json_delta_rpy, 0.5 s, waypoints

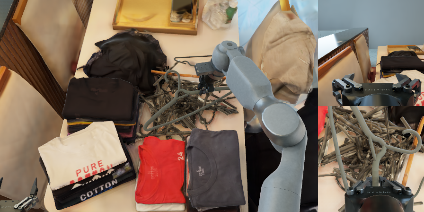R 679 -340 98, 15 16 -98, 99 -5 14, 18. L 431 349 301, 94 -24 -26, -26 -97 -3, 102. Camera 98 -4 1227, 44 -12 -89, -26 -97 0

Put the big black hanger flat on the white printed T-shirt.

{"right": {"position": {"x": -8.2, "y": 62.6, "z": 101.4}, "rotation": {"roll": -0.1, "pitch": -1.7, "yaw": 0.1}, "grip": 0.00}, "left": {"position": {"x": 52.4, "y": -83.2, "z": 8.0}, "rotation": {"roll": 8.9, "pitch": 7.7, "yaw": -18.0}, "grip": 0.69}}
